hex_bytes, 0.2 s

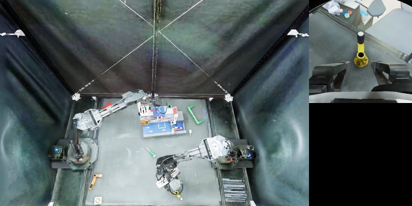R 150 1160 -2, 42 71 -57, -81 1 -59, 39. L -51 1045 445, -1 100 -1, -13 1 99, 48. Camera 1219, 3 90 43, 100 -3 0

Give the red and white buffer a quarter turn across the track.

8008008008008008005877FC80F80A80B7F77F20F2
